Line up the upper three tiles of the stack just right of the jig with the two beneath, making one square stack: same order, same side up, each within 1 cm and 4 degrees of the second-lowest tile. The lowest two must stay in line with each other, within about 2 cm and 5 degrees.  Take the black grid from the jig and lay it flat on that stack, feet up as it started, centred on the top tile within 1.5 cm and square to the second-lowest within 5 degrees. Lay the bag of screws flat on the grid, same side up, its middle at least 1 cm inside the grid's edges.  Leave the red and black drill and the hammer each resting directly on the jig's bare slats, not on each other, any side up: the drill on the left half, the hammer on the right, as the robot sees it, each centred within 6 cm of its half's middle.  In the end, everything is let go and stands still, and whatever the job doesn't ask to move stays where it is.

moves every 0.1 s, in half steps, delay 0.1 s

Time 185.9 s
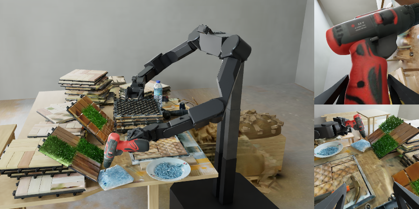C519 R461658716478528407403500523072e505617825 L464668588432505427506600502058e568635623

hold
L501504496499498502490
L500506494
L499510491501498503490
L499506489501498504490
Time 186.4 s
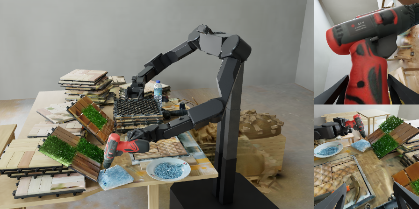C519 R461658716478528407403500523072e505617825 L464669587433504426505600501058e567636624

L497504489501496504490
L497502489501496504490
L497502489499498504490
L500502487499498504490
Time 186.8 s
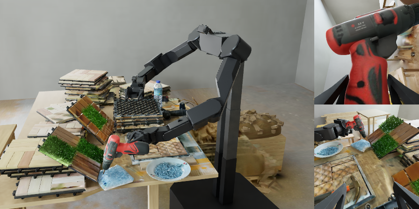C519 R461658716478528407403500523072e505617825 L464670586433502426502600500058e565636625

L500504487501496504490
L502506488
L499506489501496503490
L501504490
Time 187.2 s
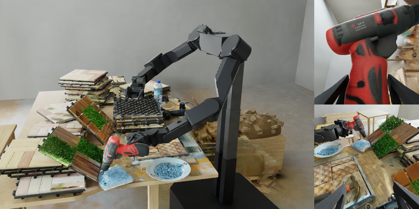C519 R461658716478528407403500523072e505617825 L464672585434500425500600500058e563637627

L499504489501498504490
L501504490
L501508490501496503490
L501506490
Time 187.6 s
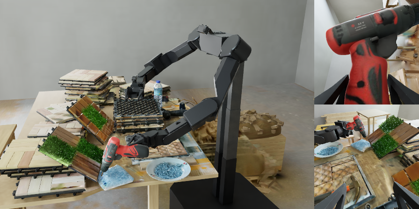C519 R461658716478528407403500523072e505617825 L464673584434498425498600499058e561637629

L501506492503496503490
L501504492
L501504492
L501506490501498503490
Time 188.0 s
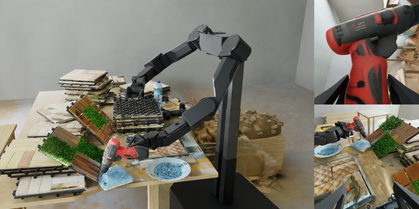C519 R461658716478528407403500523072e505617825 L464674583434497425497600499058e559637630

L503504491
L503502492504496501490
L502500494
L501500496
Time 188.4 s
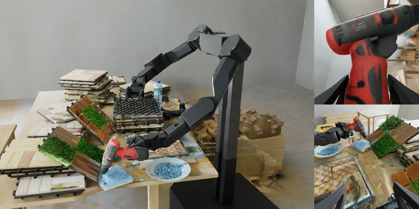C519 R461658716478528407403500523072e505617825 L463675583434496425496600498058e558637631

L502500494
hold
hold
hold
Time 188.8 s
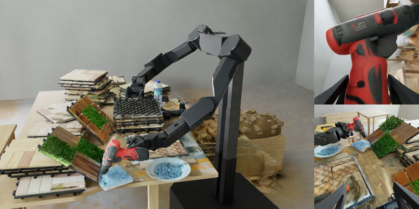C519 R461658716478528407403500523072e505617825 L464675582435497424496600500058e558637631

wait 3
L496506499501500496490
L492512497504500493490
L494516500505498491490
L497518501504500493490
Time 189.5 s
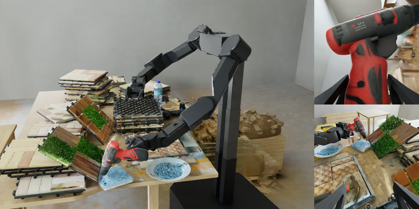C519 R461658716478528407403500523072e505617825 L463676582435500424498600502058e557636631

L503520505504502495490
L509524505504500493490
L509522505504500495490
L509520510504502495490
